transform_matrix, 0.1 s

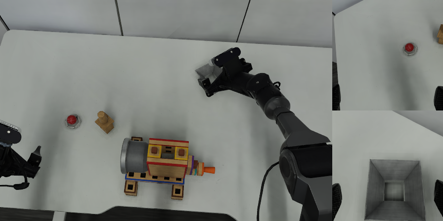R 539 -117 80, 56 44 -70, 62 -79 -1, 99. L 224 338 256, 67 8 -73, -26 -91 -33, 98. Camera 28 -14 943, 40 4 -92, 9 -100 0
right matrix: 0.554 0.615 0.561 0.539 0.427 -0.788 0.443 -0.117 0.715 -0.006 -0.699 0.080; gripper: 0.099
left matrix: 0.693 -0.255 0.674 0.224 -0.412 -0.908 0.079 0.338 0.592 -0.332 -0.734 0.256; gripper: 0.098

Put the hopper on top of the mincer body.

right matrix: 0.565 0.595 0.572 0.546 0.419 -0.804 0.423 -0.123 0.711 0.001 -0.703 0.069; gripper: 0.100
left matrix: 0.692 -0.255 0.675 0.224 -0.411 -0.908 0.078 0.338 0.593 -0.331 -0.734 0.256; gripper: 0.099
